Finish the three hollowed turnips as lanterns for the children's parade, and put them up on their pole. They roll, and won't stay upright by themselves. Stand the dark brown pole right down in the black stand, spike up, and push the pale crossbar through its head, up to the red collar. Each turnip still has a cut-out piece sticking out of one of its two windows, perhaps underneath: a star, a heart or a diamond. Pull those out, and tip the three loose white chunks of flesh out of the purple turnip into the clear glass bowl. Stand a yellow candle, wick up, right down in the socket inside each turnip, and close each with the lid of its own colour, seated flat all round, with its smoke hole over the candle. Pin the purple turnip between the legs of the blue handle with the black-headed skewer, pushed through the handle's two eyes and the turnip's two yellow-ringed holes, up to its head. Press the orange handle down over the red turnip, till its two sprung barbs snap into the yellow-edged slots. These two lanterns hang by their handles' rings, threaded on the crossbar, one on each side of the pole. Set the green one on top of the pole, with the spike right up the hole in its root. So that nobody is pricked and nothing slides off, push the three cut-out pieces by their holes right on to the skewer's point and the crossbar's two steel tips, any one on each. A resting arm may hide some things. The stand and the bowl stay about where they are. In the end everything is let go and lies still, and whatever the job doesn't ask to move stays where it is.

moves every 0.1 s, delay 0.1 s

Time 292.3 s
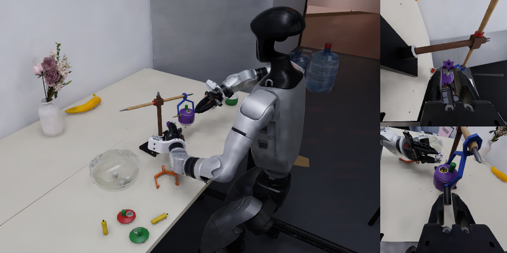C531 R504647527421546460445475580014e586614550 L480646505479485597516402488021e519636429

L494494508e504507511
L496496505e506508510
L496499504
L494500502
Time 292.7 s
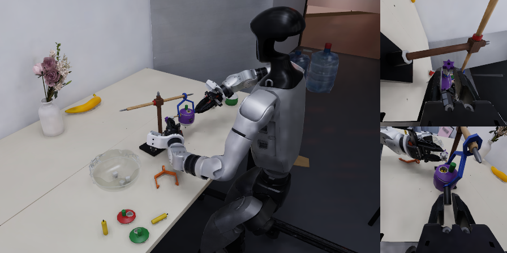C531 R504647527421546460445475580014e586614550 L478644507478484596517402487021e519638432

L496499506
L497499506e503505511
L499500504e505506509
hold
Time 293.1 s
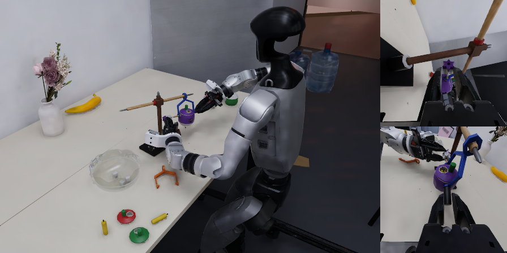C531 R504647527421546460445475580014e586614550 L477644509477484596517402488021e519638434

hold
hold
hold
hold
